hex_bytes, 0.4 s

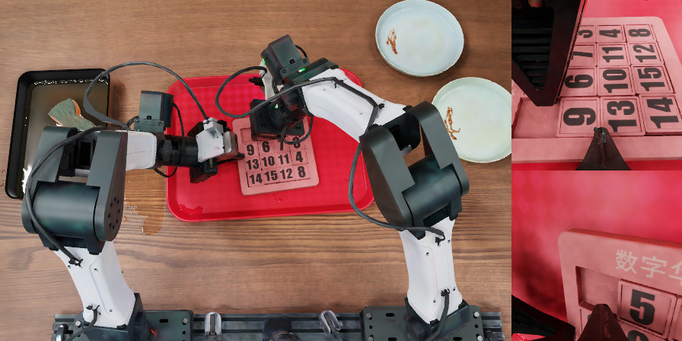R -7 885 352, -47 88 -6, 87 47 11, 0. L -46 891 307, 85 51 10, 11 0 -99, 0. Camera 918, -1 95 30, 100 1 0

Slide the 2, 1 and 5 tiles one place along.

814C4771F01D802815FFF8047FF80180A7FE7E8FFF
